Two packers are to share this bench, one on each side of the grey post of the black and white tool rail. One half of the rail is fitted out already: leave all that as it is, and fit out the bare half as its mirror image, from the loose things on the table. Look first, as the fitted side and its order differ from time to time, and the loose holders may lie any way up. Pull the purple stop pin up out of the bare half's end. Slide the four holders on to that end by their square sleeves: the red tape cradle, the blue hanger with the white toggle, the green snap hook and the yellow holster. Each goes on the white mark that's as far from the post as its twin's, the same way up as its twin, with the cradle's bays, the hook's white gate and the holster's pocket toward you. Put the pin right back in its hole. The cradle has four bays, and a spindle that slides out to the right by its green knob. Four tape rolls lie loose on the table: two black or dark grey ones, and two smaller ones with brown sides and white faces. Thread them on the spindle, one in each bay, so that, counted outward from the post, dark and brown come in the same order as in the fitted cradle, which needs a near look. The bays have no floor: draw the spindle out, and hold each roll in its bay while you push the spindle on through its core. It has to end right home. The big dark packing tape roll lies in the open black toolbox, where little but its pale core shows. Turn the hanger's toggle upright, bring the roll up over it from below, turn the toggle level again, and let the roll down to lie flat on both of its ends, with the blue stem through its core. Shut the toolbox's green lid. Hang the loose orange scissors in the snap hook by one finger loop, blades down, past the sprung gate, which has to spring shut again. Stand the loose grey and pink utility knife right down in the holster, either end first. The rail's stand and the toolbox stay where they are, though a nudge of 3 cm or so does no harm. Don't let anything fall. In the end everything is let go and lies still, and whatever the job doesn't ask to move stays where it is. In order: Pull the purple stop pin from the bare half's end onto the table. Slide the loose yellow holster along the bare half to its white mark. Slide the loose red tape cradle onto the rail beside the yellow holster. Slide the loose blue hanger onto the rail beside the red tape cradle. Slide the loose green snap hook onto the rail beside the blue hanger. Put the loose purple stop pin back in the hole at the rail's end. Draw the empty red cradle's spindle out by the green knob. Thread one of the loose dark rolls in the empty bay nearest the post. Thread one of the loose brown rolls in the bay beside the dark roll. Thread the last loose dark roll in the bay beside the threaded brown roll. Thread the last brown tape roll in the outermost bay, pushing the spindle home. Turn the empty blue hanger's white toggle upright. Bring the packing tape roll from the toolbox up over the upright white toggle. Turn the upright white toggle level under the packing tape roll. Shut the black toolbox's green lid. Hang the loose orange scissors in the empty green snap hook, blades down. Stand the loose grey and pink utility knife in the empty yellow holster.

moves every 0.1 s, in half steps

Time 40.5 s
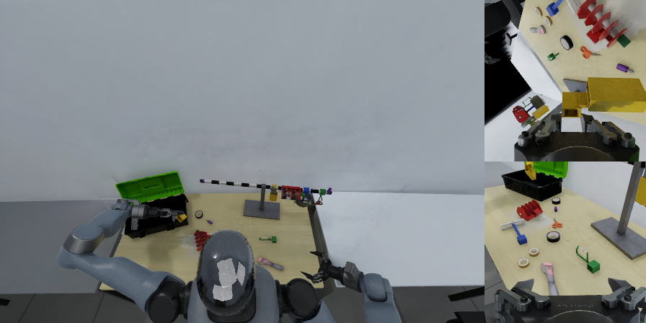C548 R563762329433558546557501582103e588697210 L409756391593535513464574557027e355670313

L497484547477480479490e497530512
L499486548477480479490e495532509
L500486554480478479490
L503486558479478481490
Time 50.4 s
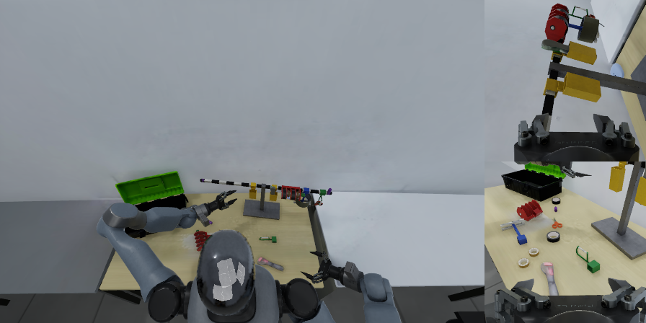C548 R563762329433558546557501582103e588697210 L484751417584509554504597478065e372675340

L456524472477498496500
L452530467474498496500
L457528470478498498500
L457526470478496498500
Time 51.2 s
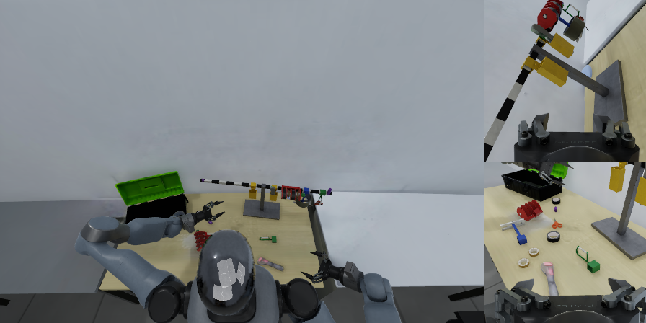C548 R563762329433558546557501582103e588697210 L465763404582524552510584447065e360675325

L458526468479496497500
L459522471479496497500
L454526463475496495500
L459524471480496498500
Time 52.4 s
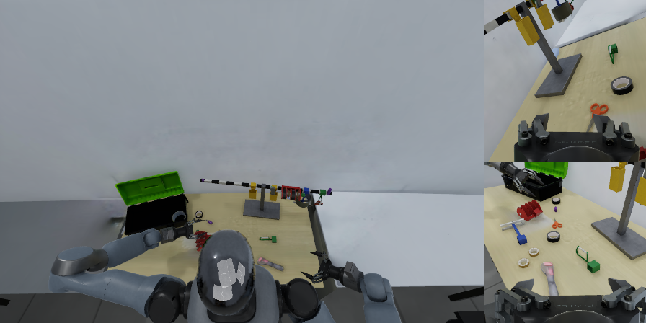C548 R563762329433558546557501582103e588697210 L439780382581542541521545413066e349681299

L458520477481492496500
L459518478481494496500
L449526468474494496500e492534444
L456522476480494498500e493528454
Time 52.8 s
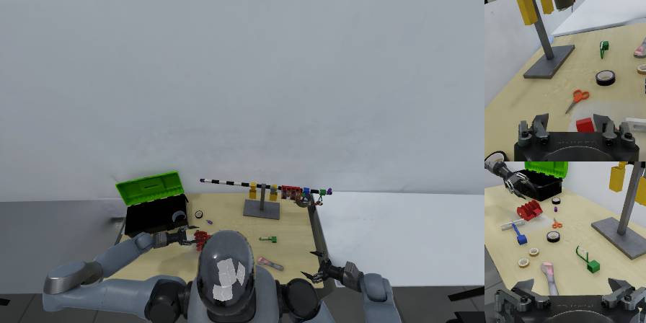C548 R563762329433558546557501582103e588697210 L429787374580547537527526407066e346686287

L461514484483494497500
L458518477479496497500
L459522475480496498500e502490501
L474516485489496498500
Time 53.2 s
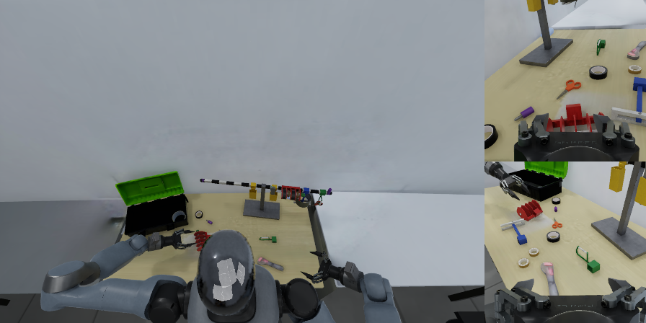C548 R563762329433558546557501582103e588697210 L423790369581549533531512406066e346684287

L479510492491496499500
L478508489489498498500
L477510488491498499500e498504492
L478512489493496500500e499506490
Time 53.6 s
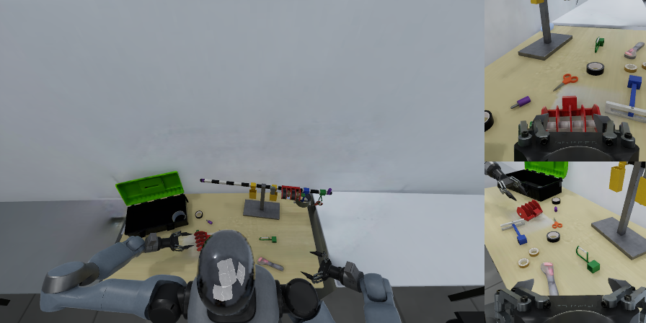C548 R563762329433558546557501582103e588697210 L419792366581551531533505406066e346684287

L485506494494498499500
L489504496496498500500
L487504499496498500500
L487504495
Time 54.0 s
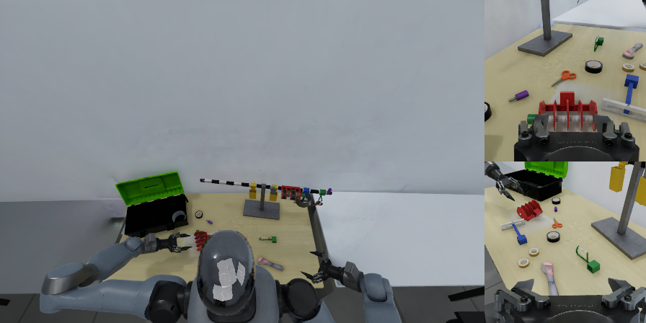C548 R563762329433558546557501582103e588697210 L417792365581551529533501406066e346685286

L486506496496498500500
L490506494
L495504497
L497502498e499506495
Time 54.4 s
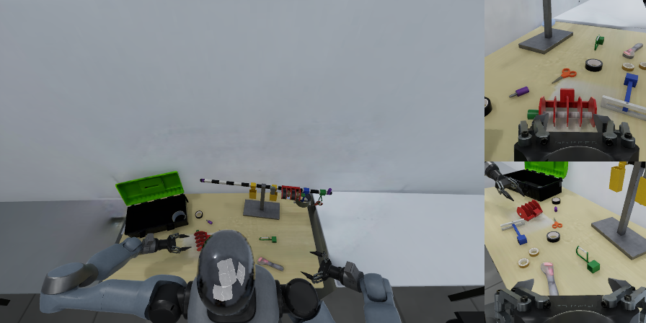C548 R563762329433558546557501582103e588697210 L416793364581551529534499406066e346685286

Le500506493
hold
hold
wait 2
L520518514
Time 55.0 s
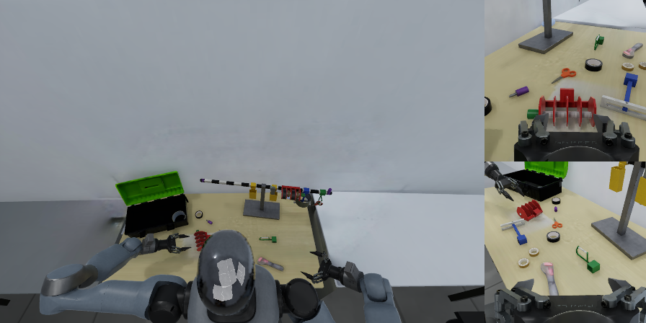C548 R563762329433558546557501582103e588697210 L416794364581552528534499406066e346688284

L541536525500498500500
L533516522
L519500518
L518506513
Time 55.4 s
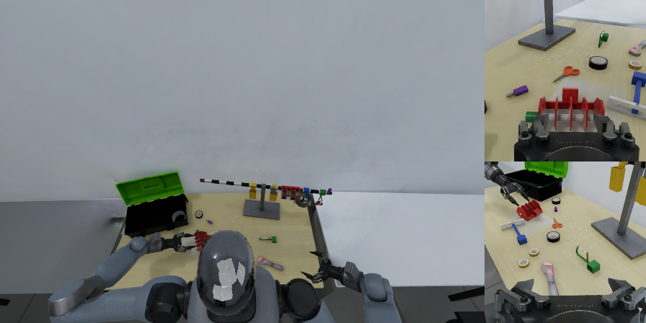C548 R563762329433558546557501582103e588697210 L422799368580552529535499406066e347704276

L523512509
L524510510
L515502506501500498460
L506498501501500498460
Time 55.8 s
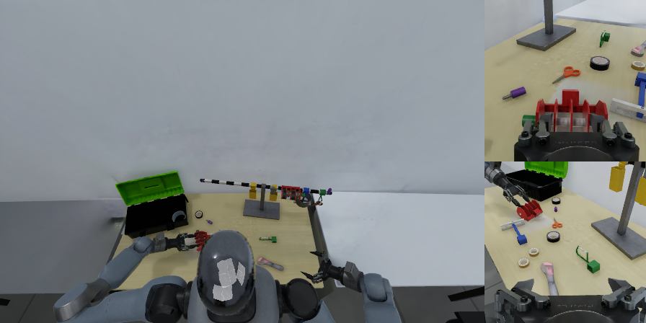C548 R563762329433558546557501582103e588697210 L425800369581551530535499406052e348711274

L502498501500500500460
L500498500500500500460
L500498500500500500460
L500498500500500500460
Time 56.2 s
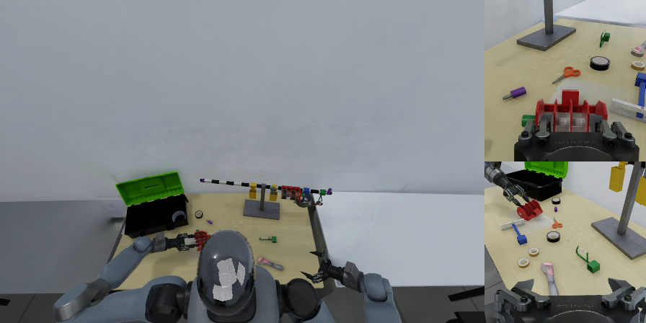C548 R563762329433558546557501582103e588697210 L425800369580551529535499406050e347710275

L502476501
L502454501
L503444502
L505446496
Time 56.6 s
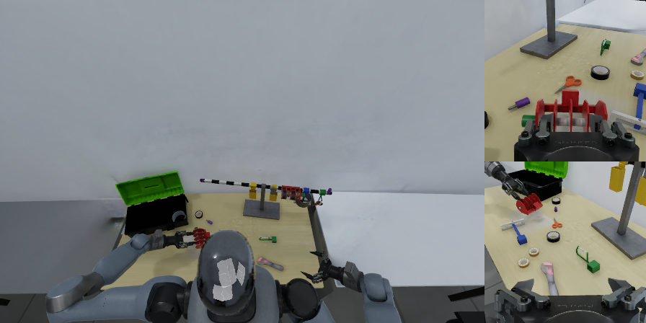C548 R563762329433558546557501582103e588697210 L425791370580551530536499407050e346698279

L506470494
L505496491e502468520
L504502493e502490508
hold
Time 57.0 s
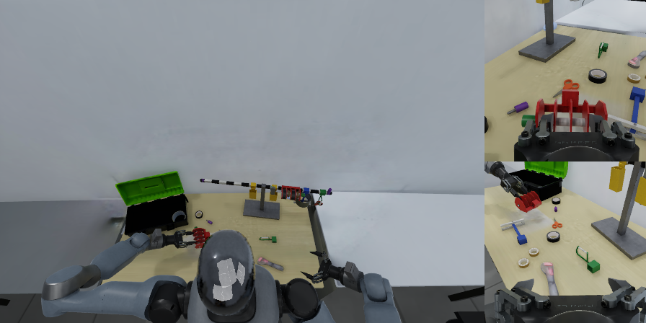C548 R563762329433558546557501582103e588697210 L425789369580552529535499406050e346688284

hold
L503496502
L502496501
hold
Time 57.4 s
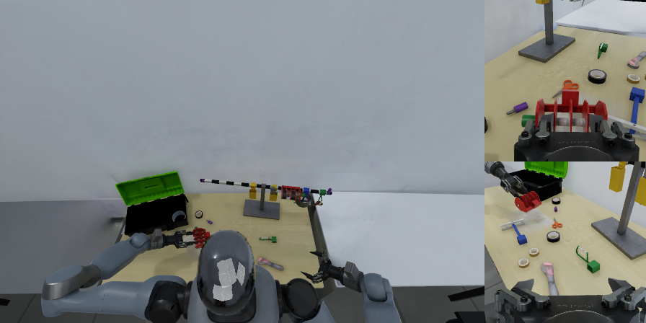C548 R563762329433558546557501582103e588697210 L425789369580552529535499406050e346687285

hold
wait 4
L497478501512508507490
L491454499524516514490
L491446499527518516490
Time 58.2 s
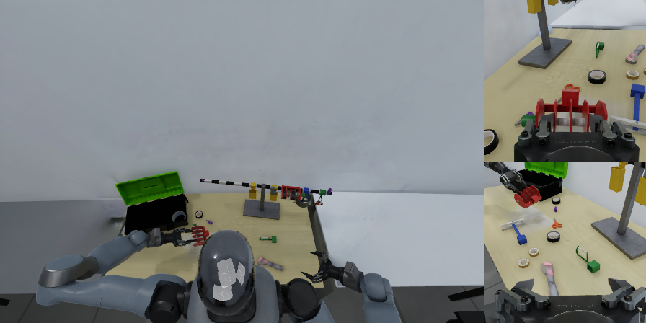C548 R563762329433558546557501582103e588697210 L424783370579553530528513405050e348675290

L491452495527518516490
L491454499529516517490e513450478
L492454505529514517490e510462464
L494452510530512516490
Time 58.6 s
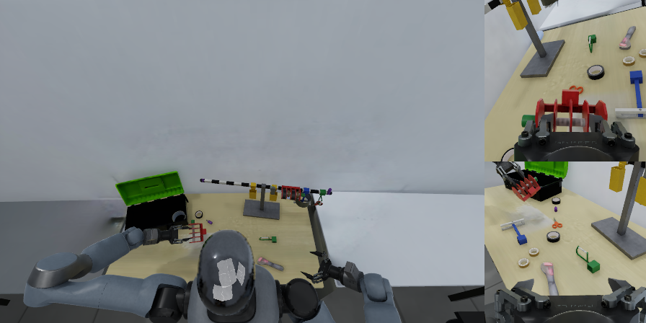C548 R563762329433558546557501582103e588697210 L421774370575557533514536408050e352663287

L493454512531512518490
L492462509529510517490
L493462512529510517490e504488454
L494464515531508518490e502496450
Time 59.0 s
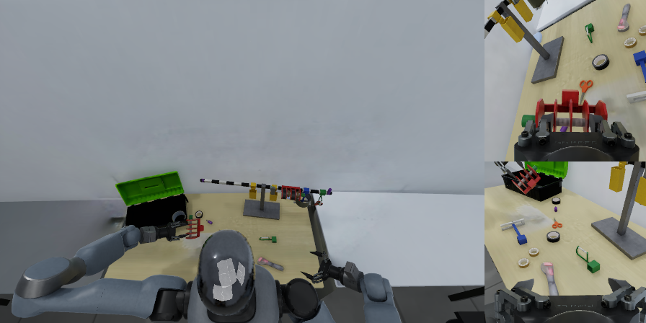C548 R563762329433558546557501582103e588697210 L419766373570559541500557418050e354656280

L494462522532506517490
L493468519530506520490
L492470521530504520490
L495472520530504520490
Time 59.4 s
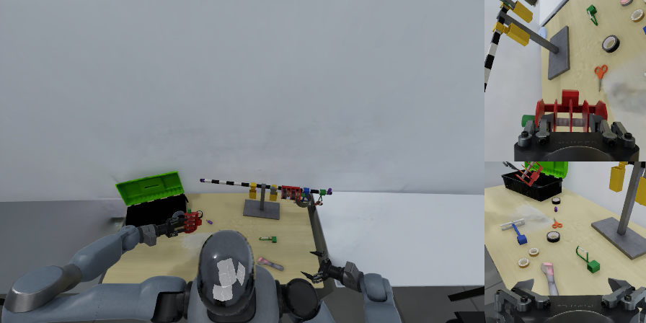C548 R563762329433558546557501582103e588697210 L417759378563558551487573433050e356653274

L494476522530504520490
L495474525530502520490e502502473
L494476526530502520490
L498476527529502522490
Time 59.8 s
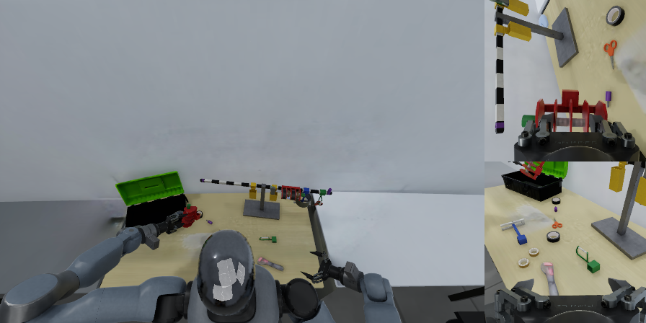C548 R563762329433558546557501582103e588697210 L415755383555555563473583452050e357653269

L495480527529500522490
L498480527531500523490
L498484527528500524490
L502484527526500523490
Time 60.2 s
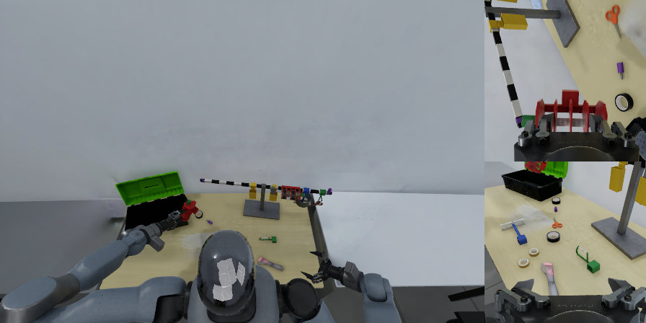C548 R563762329433558546557501582103e588697210 L413751390545549574457585470050e356654268

L500482531528500524490
L503482530528500524490
L503484530528500524490
L503490530525498524490
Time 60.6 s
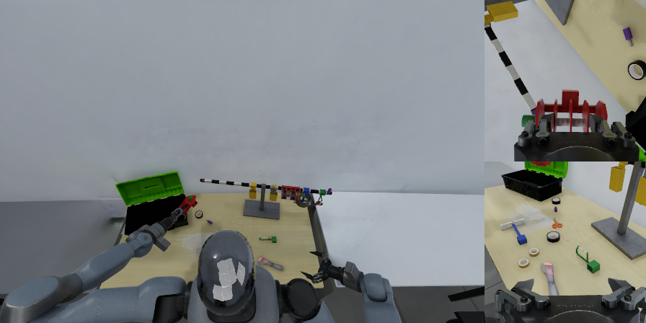C548 R563762329433558546557501582103e588697210 L413747396538541583444581486050e355657269

L500490531524498526490
L503488530524498526490
L503490530524498526490
L506492529524498526490
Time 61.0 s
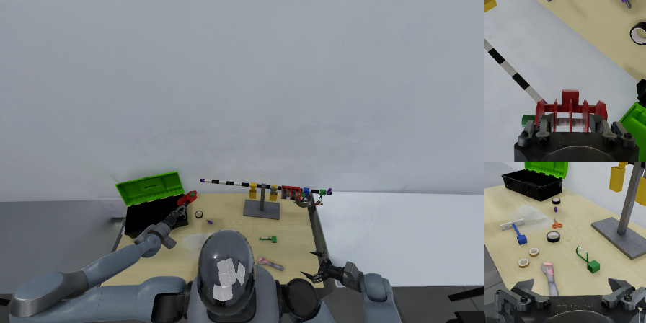C548 R563762329433558546557501582103e588697210 L412744404528531591426567500050e351665274

L502492532524498526490
L505492531523498528490
L501492533522496529490
L501490533521496527490
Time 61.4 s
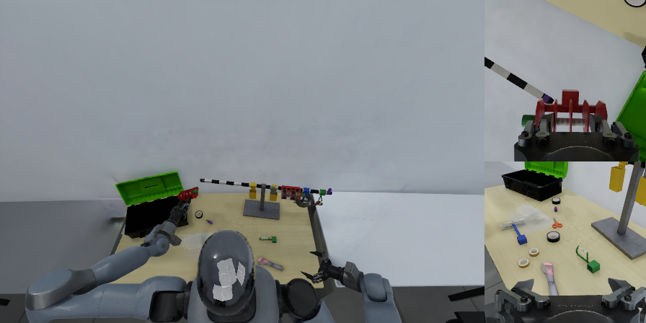C548 R563762329433558546557501582103e588697210 L414742410521520596413548509050e347679279

L499490532521496527490
L501492533520496528490
L502494532519498530490
L498496520511498516490
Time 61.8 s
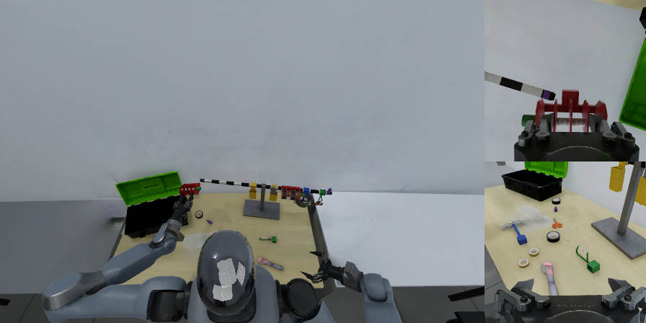C548 R563762329433558546557501582103e588697210 L415740416517510598405528514050e346696281

L496498519509496512490
L501492522514498520490
L499492521512498519490
L496496511506498510490
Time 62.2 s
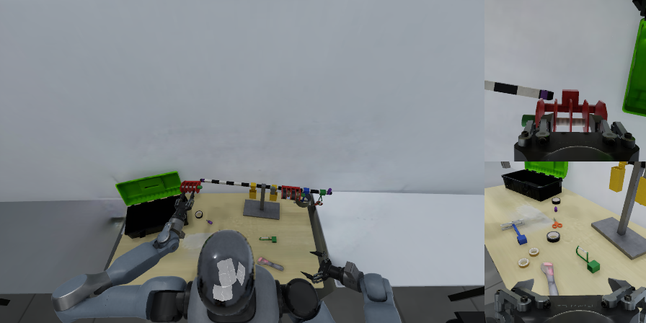C548 R563762329433558546557501582103e588697210 L415739419515505599402516515050e346705281

L498496511505498508490
L500496512507498511490
L500496512507498511490
L499496513507498511490
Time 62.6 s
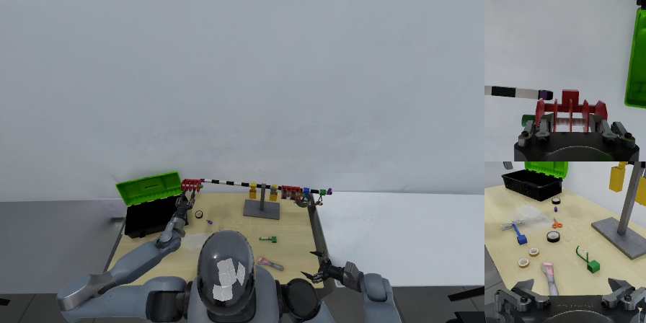C548 R563762329433558546557501582103e588697210 L416738422514502599401506514050e347710282

L499496513507498511490
L498498511505498508490
L497498505
L496498502
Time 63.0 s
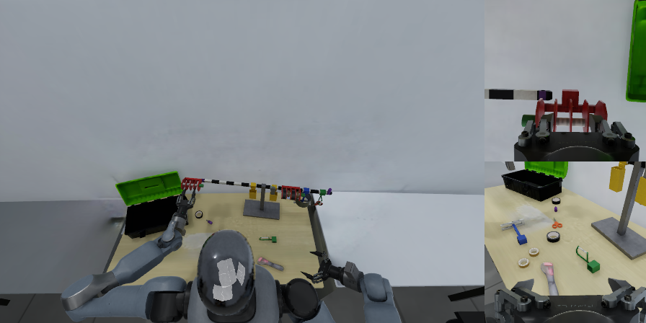C548 R563762329433558546557501582103e588697210 L416738423514500599401502514050e348714283

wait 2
L505500508
L513500510
L516502512
L515500514
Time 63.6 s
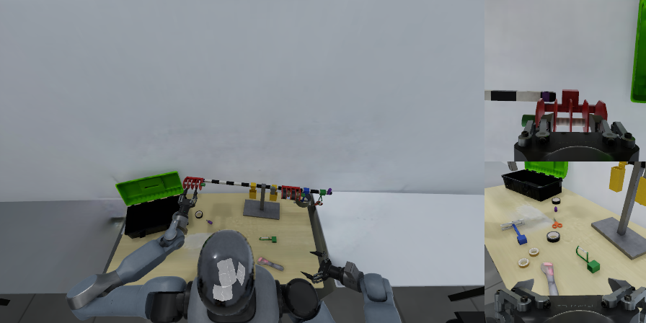C548 R563762329433558546557501582103e588697210 L419738425514500599401502514050e349718284

L518500506
L519500500
L515500498
L515498498
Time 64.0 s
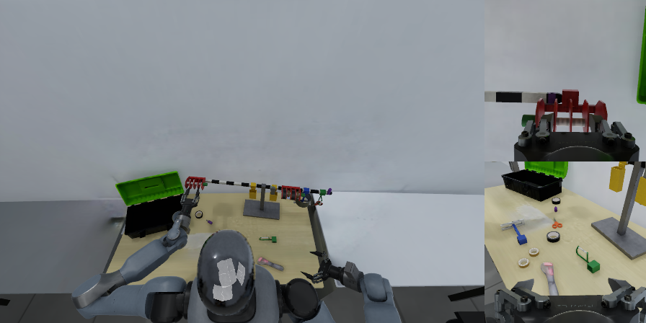C548 R563762329433558546557501582103e588697210 L421738425513500599401502513050e351722285

L515498498
L516498496
L510498499
L510498499
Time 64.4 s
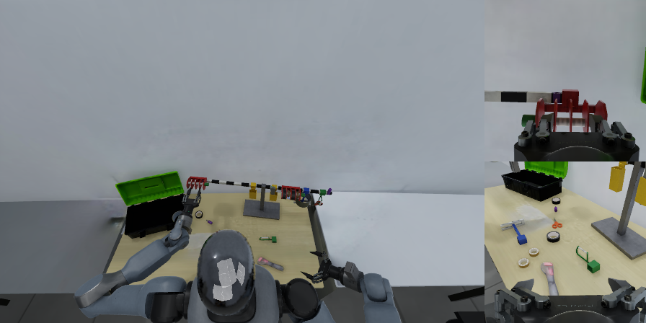C548 R563762329433558546557501582103e588697210 L423738425513500599401502513050e351725286

L513498498
L515498498
L515498498
L508498498
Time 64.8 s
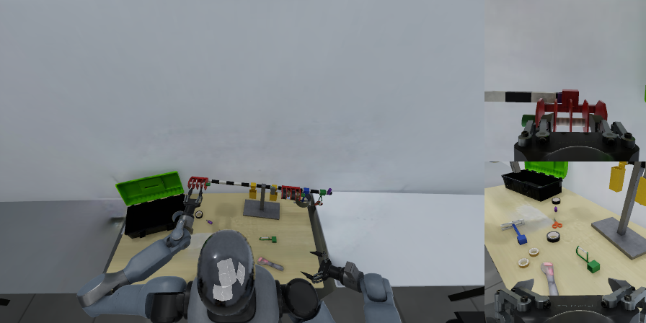C548 R563762329433558546557501582103e588697210 L426738425513500599401502513050e352726287

L505498499
hold
hold
L515500498
L531500495
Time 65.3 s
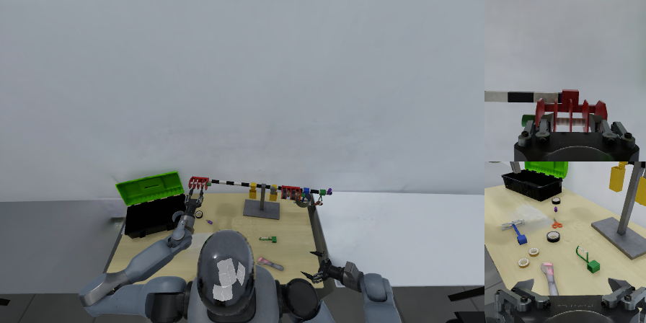C548 R563762329433558546557501582103e588697210 L428738425513500599401501513050e353729288

L552500491
L563498491
L571498491
L569498490
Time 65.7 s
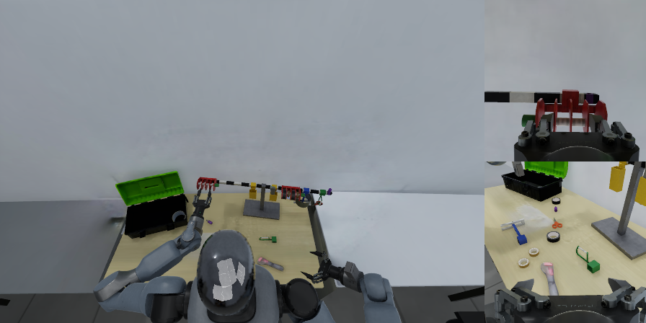C548 R563762329433558546557501582103e588697210 L440738423513500599401501513050e360739293

L569498490
L569498490
L569498490e550558521
L569498490e553556520
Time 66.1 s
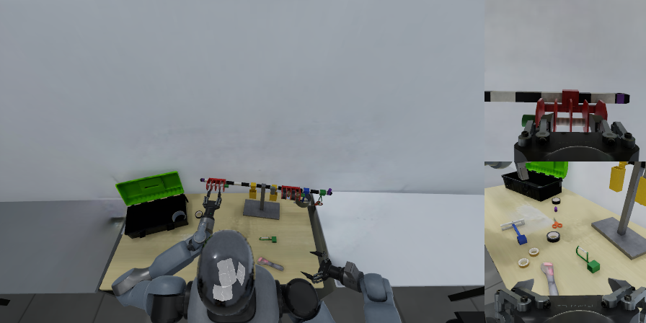C548 R563762329433558546557501582103e588697210 L454738421513500599401501513050e369751298

L567500489
L566500491
L565502492
L560500494
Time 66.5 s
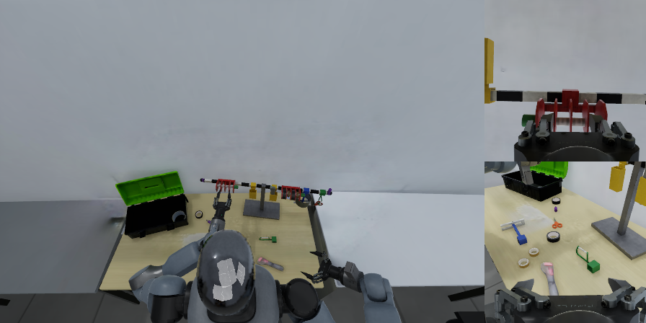C548 R563762329433558546557501582103e588697210 L468738419513499599401502513050e380760304

L540502496
L532502498
L530502497
L530502497
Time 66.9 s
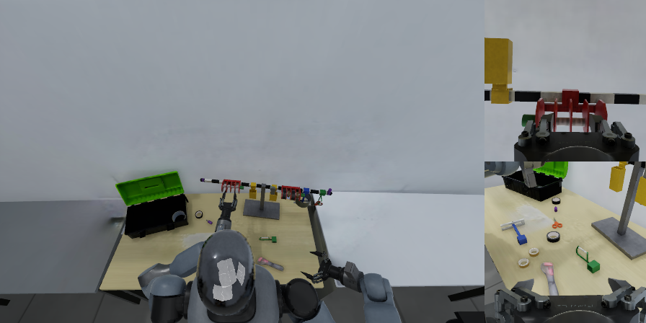C548 R563762329433558546557501582103e588697210 L474738418514499599401502514050e386763307

L522500499
L519500500
L514500499
L510502499
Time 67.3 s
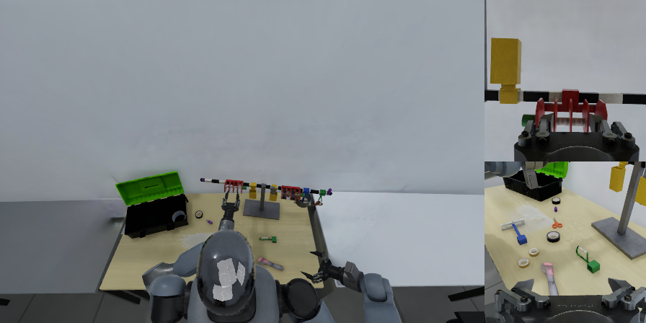C548 R563762329433558546557501582103e588697210 L478738418514499599401502514050e390765308

L510502499
L513502498
L513500498
L512500500
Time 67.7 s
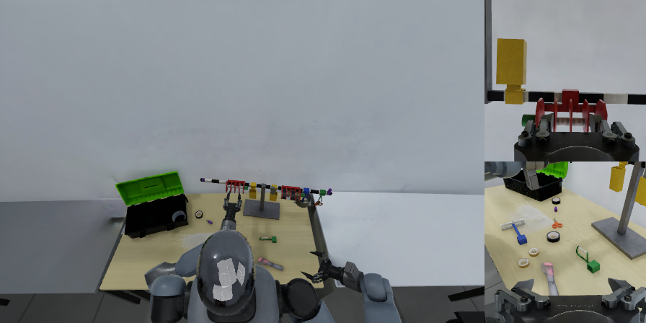C548 R563762329433558546557501582103e588697210 L480738418514500599401502514050e392766309

L506502501500500500517
L502502501500500500517
L500502500500500500515
L500502500500502500505
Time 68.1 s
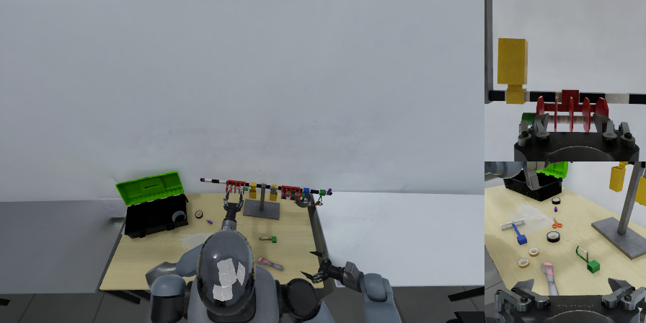C548 R563762329433558546557501582103e588697210 L481738418514499599401502514065e393766309

hold
hold
hold
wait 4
L497500477
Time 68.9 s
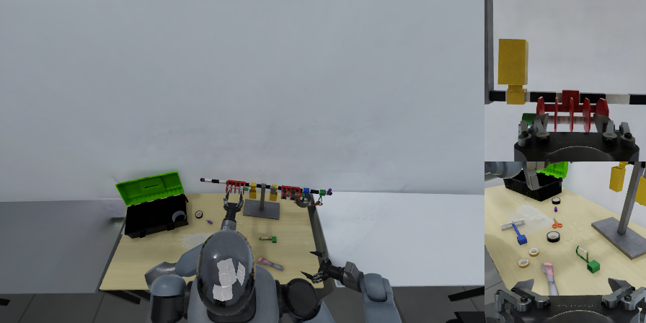C548 R563762329433558546557501582103e588697210 L480738417514499599401502514066e392766308

L494500455
L496502444
L496502444
L493516477490508489470
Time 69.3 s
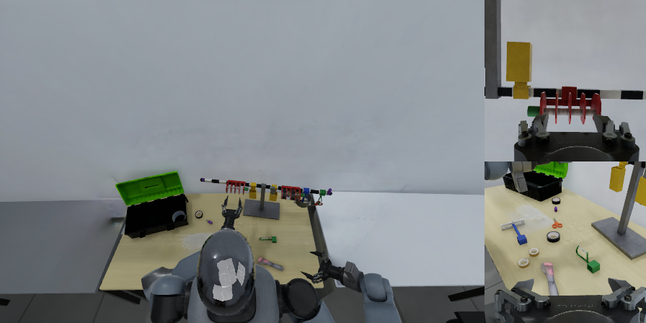C548 R563762329433558546557501582103e588697210 L479738408514499599401502514066e389766304

L488532509480516479470
L477522519482516475480
L481518512482516475495
L485516505479518476500
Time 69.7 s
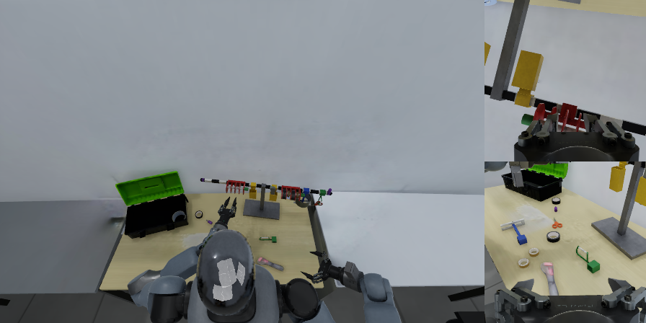C548 R563762329433558546557501582103e588697210 L477745410530512595407525527037e378759298

L486512501479518476500e447458480
L483514497480516479500
L482518494478516478500
L478530494475514480500
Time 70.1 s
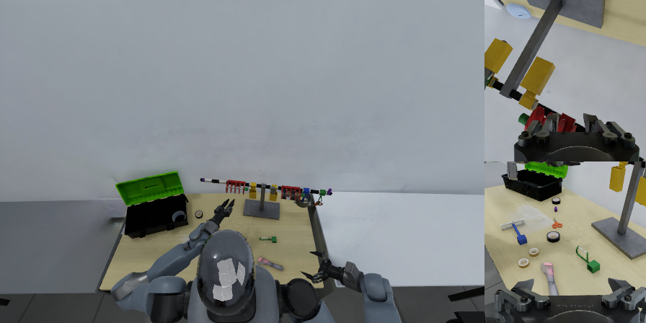C548 R563762329433558546557501582103e588697210 L475749409546520587418546533036e367750293

L469540498473512484500
L468546495470510484500
L465544493470508484500
L467540485470508484500
